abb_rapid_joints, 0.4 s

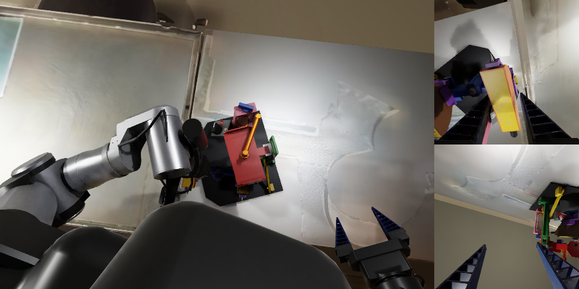R joints 45 -72 4 -127 -36 -6 84, 271 -290 216, 71 36 -60, -59 77 -24, 79. L joints -23 29 -33 -124 35 109 -148, 253 117 144, -2 -6 -100, -4 100 -6, 48. Camera 140 -1 973, 23 9 -97, 35 -94 0
T_ROB_R: MoveAbsJ [45.1,-72.4,4.0,-126.9,-35.9,-5.5,83.8], vmax, fine, tool0;
T_ROB_R: g_MoveTo 79.1;
T_ROB_L: MoveAbsJ [-22.7,29.1,-33.5,-123.9,35.0,109.4,-148.0], vmax, fine, tool0;
T_ROB_L: g_MoveTo 47.5;

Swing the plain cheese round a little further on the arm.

T_ROB_R: g_MoveTo 78.7;
T_ROB_L: MoveAbsJ [-30.0,38.2,-38.4,-127.3,45.9,105.3,-131.1], vmax, fine, tool0;
T_ROB_L: g_MoveTo 48.0;
